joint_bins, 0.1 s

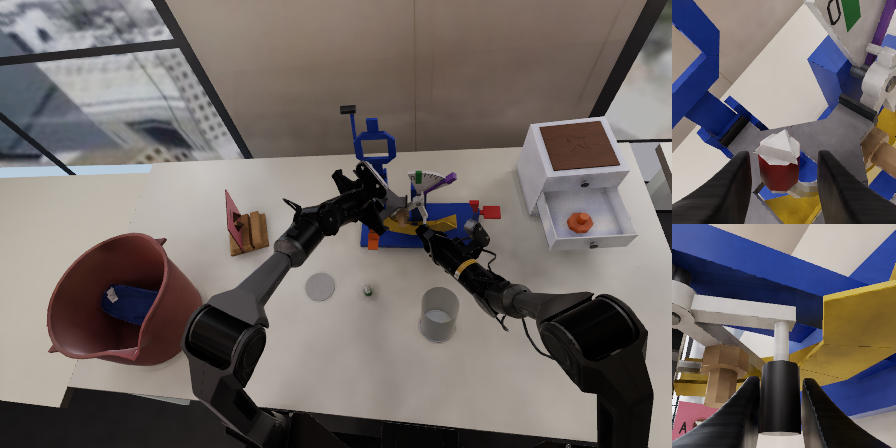R joints 32 120 -54 -10 -47 77, 439 -9 98, 76 59 -26, 0 -40 -92, 19. L joints -20 102 -77 -28 18 60, 481 97 198, 69 -38 -62, -68 -64 -36, 37. Camera -6 1 892, 50 22 -84, 12 -98 -18

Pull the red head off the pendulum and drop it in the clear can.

128 128 128 128 128 128 0 128 129 127 128 128 128 98
